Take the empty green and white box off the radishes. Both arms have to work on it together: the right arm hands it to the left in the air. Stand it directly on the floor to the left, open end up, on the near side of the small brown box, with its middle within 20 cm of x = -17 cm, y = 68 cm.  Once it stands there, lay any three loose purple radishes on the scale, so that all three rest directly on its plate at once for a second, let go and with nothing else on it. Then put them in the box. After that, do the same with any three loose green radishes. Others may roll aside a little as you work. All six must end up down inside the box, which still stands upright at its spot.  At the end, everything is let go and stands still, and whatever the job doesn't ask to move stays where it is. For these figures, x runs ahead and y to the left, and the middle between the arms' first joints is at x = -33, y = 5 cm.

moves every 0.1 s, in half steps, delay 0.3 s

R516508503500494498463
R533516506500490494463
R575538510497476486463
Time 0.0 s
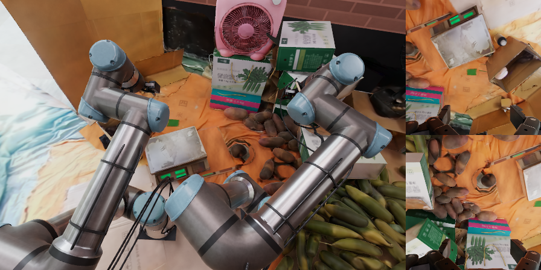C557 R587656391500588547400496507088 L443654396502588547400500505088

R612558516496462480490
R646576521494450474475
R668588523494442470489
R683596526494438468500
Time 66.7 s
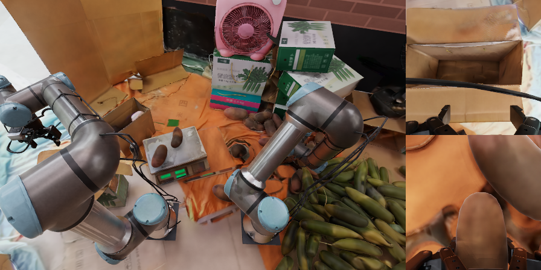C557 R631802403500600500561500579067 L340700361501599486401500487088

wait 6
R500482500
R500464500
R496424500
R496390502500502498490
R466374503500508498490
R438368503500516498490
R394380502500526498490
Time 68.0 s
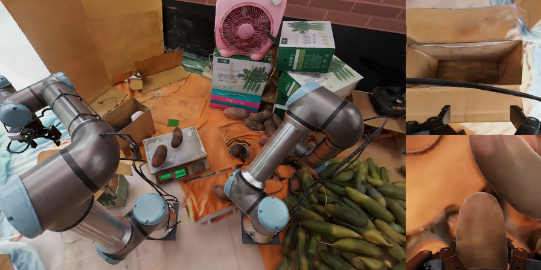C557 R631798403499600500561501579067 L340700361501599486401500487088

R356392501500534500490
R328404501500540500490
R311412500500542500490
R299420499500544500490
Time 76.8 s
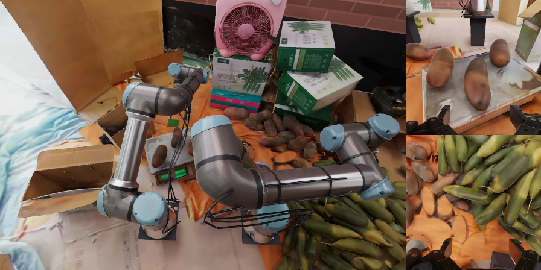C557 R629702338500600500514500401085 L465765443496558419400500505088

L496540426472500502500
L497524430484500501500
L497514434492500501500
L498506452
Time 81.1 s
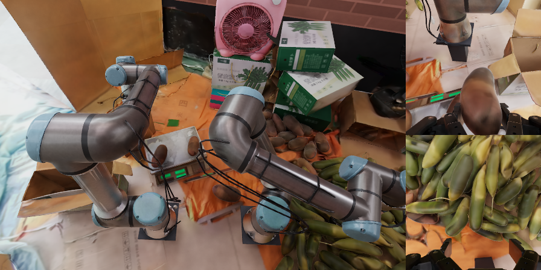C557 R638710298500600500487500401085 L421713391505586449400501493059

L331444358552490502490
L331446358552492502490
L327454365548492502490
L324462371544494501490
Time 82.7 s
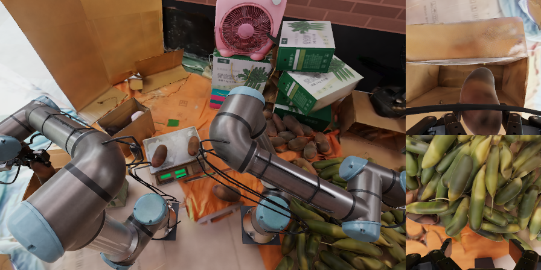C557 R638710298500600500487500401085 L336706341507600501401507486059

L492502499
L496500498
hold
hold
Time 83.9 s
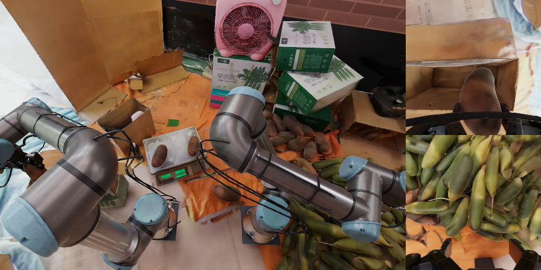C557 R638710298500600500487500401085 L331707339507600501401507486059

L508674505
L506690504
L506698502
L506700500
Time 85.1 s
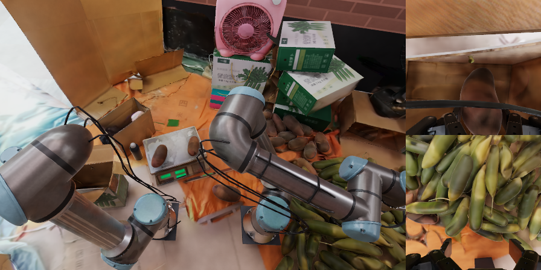C557 R638710298500600500487500401085 L333759340506600501401506486059

L504504500
hold
hold
hold
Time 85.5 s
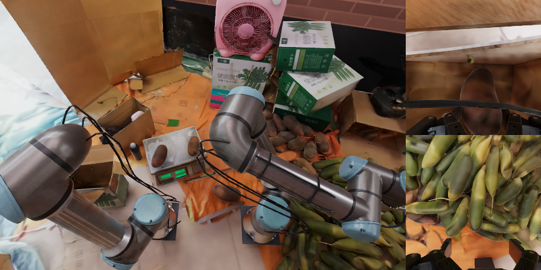C557 R638710298500600500487500401085 L333762340507600501401507486059

L500504502
L498510502
L498518500
L498522500
L498518500
L498518500
L498518500
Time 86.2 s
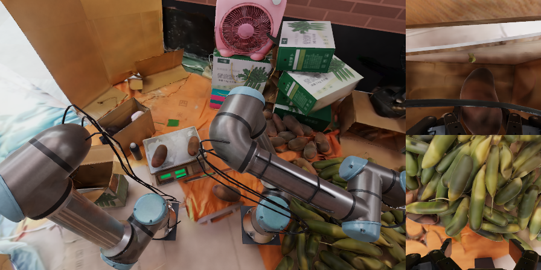C557 R638710298500600500487500401085 L333764340507600501401507486059

L500516500
L500516500
L500516500
L500516500
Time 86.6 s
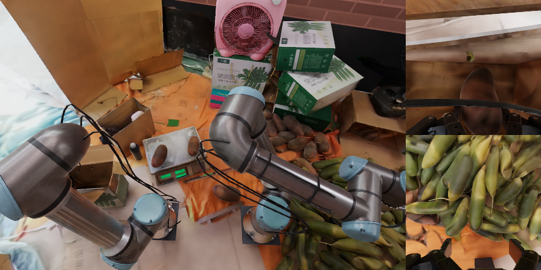C557 R638710298500600500487500401085 L333766340507600501401507486059

L498514500
L498512500
L498512500
L498510500
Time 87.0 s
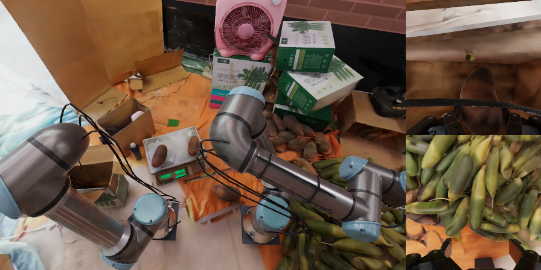C557 R638710298500600500487500401085 L333768340507600501401507486059

L500510500
L500510500
L500508500
L500508500
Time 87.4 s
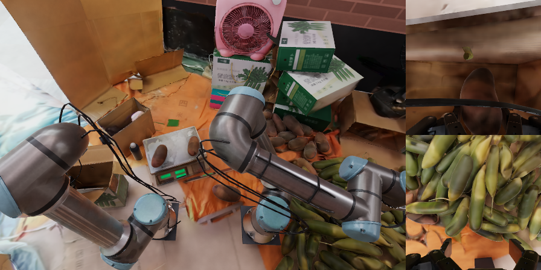C557 R638710298500600500487500401085 L333769340507600501401507486059

L498508500
L498508500
L498508500
L498508500
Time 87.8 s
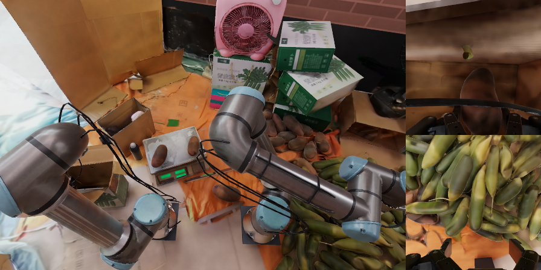C557 R638710298500600500487500401085 L333770340507600501401507486059

L498508498
L500508498
L500506498
L500504498
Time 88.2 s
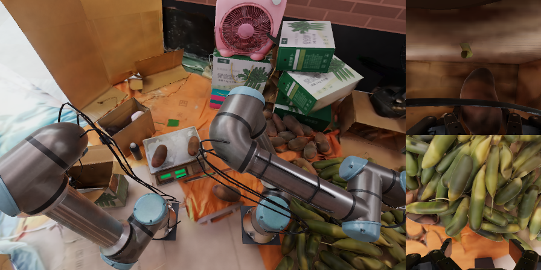C557 R638710298500600500487500401085 L333771340507600501401507486059

hold
hold
L498500500500502500521
L498500500500502500521
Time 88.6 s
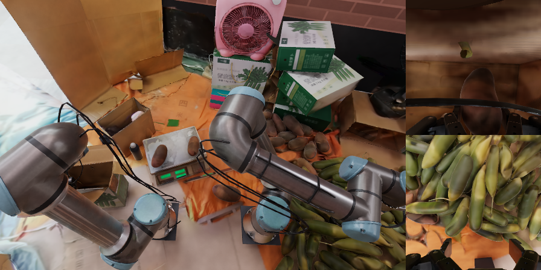C557 R638710298500600500487500401085 L333772340507600501401507486059

L498500500500502500521
L498500500500500500521
L498500500500500500517
hold
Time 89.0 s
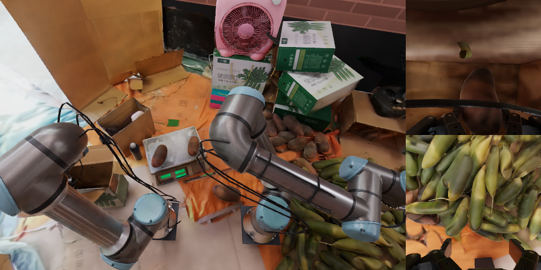C557 R638710298500600500487500401085 L333772340507600501401507486061

hold
hold
hold
hold
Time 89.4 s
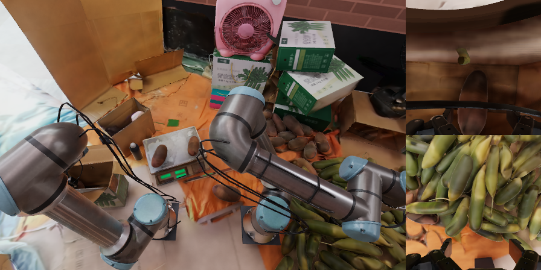C557 R638710298500600500487500401085 L333772340507600501401507487080

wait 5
L500480500
L500458500
L498420500
L496388500
L496348500
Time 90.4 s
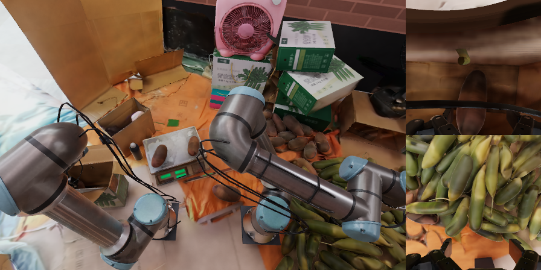C557 R638710298500600500487500401085 L333772340507600501401507486080

L496318500
L498294500
L498278498
L512276505
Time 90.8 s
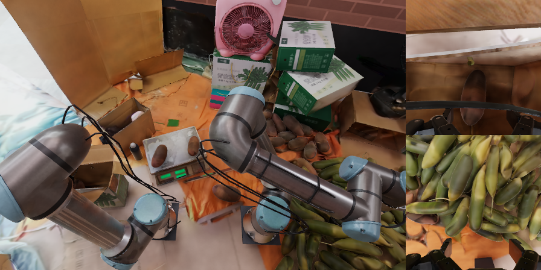C557 R638710298500600500487500401085 L333760340507600501401507486080

L527278512
L567300535
L601322557
L632352580498502500509
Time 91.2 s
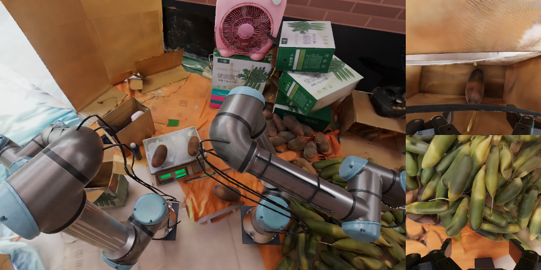C557 R638710298500600500487500401085 L333735340507600501401507486080

L654376597494502500509
L667408614488504501509
L674434625482504501509
L677458635476506502500
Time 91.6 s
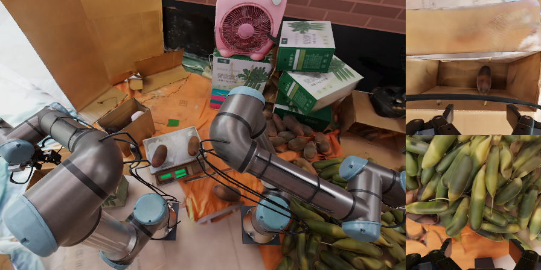C557 R638710298500600500487500401085 L343713346507600500401507486080

L679472641472508502500
L680480647470508502500
L678482649470508502500
L678484651470508502500
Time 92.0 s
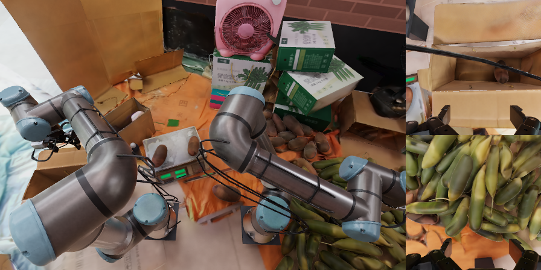C557 R638710298500600500487500401085 L363704361507600493401506488088

L680486651468510502500
L680488649468510502500
L682492647468510502500
L683502641468510502500
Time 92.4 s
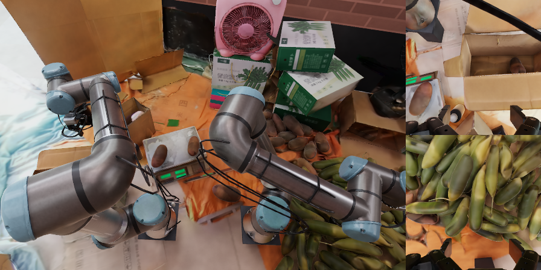C557 R638710298500600500487500401085 L384702379506598481401504490088

L687510632466508503500
L690526620466508503500
L691538610466508503500
L694554598466510503500
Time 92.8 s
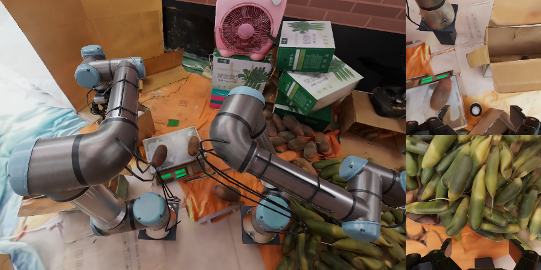C557 R638710298500600500487500401085 L405701397504595468400502494088

L697566585466510503500
L700580573464510501500
L701592565464510501500
L703600557464510501500
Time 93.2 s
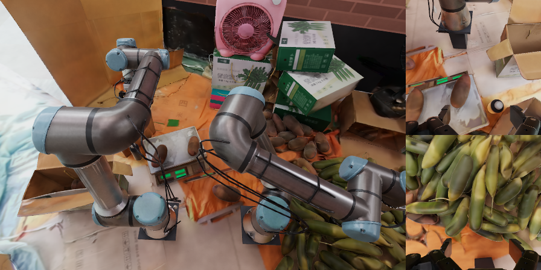C557 R638710298500600500487500401085 L428705411502589454400501497088

L705604553464510503500
L704608551464510503500
L702610549464510503500
L688614544466508503500
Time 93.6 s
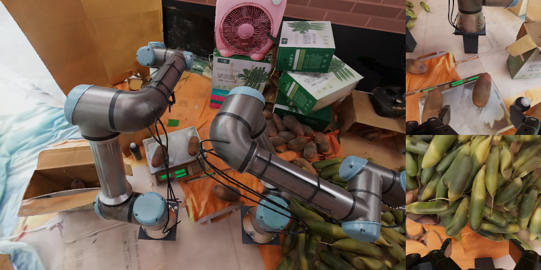C557 R638710298500600500487500401085 L452716419500581442400500501088

L674620541470508502500
L639630532476506502500
L610638526480506502500
L573648516488504501500
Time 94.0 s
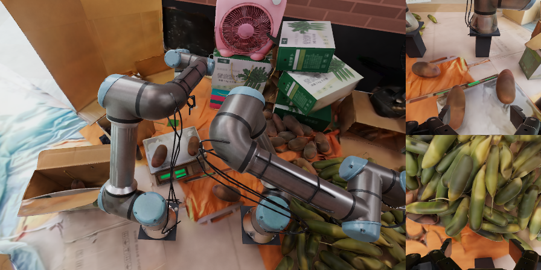C557 R638710298500600500487500401085 L475729426496572430400500505088

L545656511492502501500
L525640506
L514620503
L506582500
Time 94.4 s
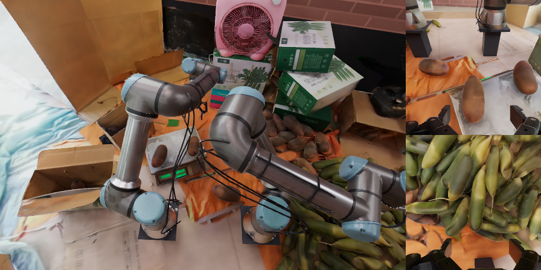C557 R638710298500600500487500401085 L489745429494565424400500507088

L504552498
L502528498
L502514498
L502508498
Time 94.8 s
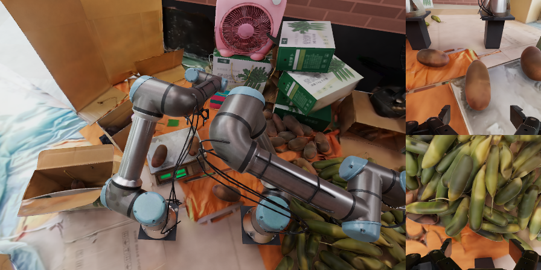C557 R638710298500600500487500401085 L492760430494564424400500507088

L502504498
hold
hold
hold
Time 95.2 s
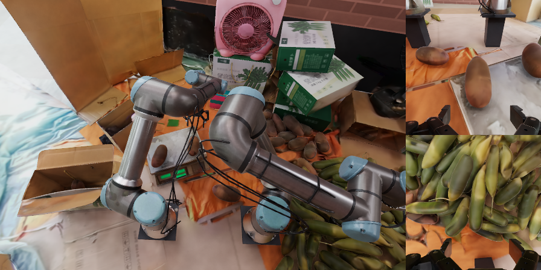C557 R638710298500600500487500401085 L492762429494564424400500507088

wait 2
L500508494490500501500
L497518488482500501500
L496538476462500501500
L493556466446500502500
L490564453444500502500
L490568443444500504500
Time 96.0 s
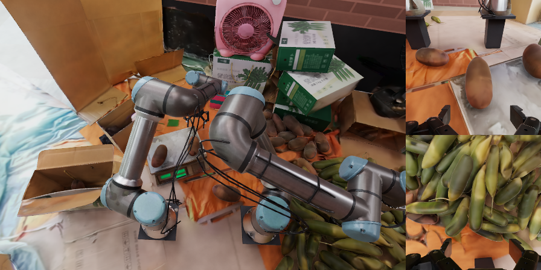C557 R638710298500600500487500401085 L492763428494562421400499508088

L491554436458500503500
L491538431472500502500
L493524434484500501500
L495512436492500501500
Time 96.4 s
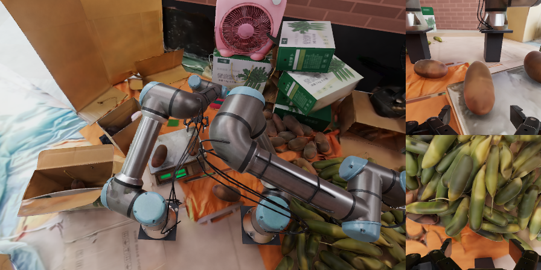C557 R638710298500600500487500401085 L491771423493543410400500508088

L497506454
L498498472
L499496484500500500460
L500496494500500500460
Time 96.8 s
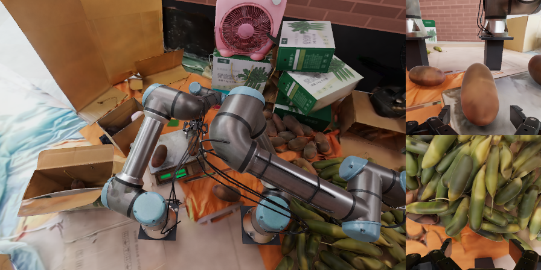C557 R638710298500600500487500401085 L490775415493534406400500508088

L500496498500500500460
hold
L500498504500500500460
L500500504500500500460
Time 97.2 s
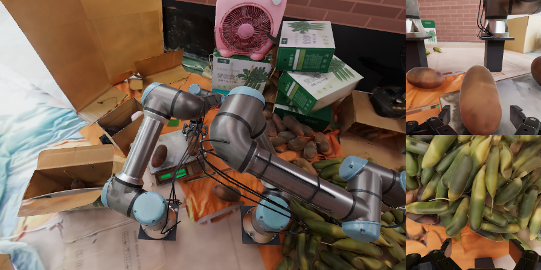C557 R638710298500600500487500401085 L490775412493534406400500508081

L500500504500500500460
L500500502500500500460
hold
hold
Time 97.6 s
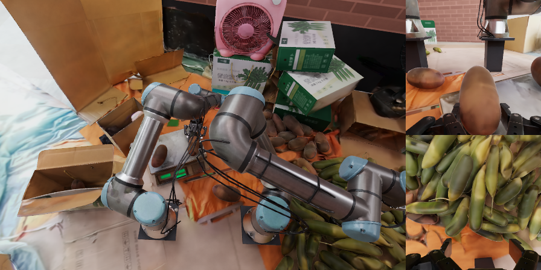C557 R638710298500600500487500401085 L490774412493534406400500508061

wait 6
L500480500
L500462500
L500418502
L500378502
L496348498506498500490
